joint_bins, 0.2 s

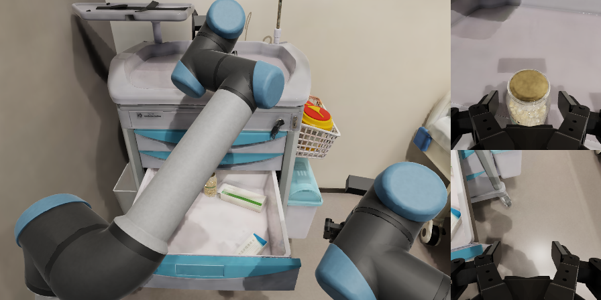R joints -224 -137 109 -84 -78 -27, 283 -267 771, 41 -11 -91, -26 -97 0, 60. L joints -218 -70 38 -96 -50 -39, 711 63 1001, 77 21 -60, 26 -97 0, 70. Camera -104 -12 1270, 83 3 -56, 3 -100 0

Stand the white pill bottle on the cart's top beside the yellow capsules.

128 128 128 128 128 128 179 123 124 124 139 131 122 209
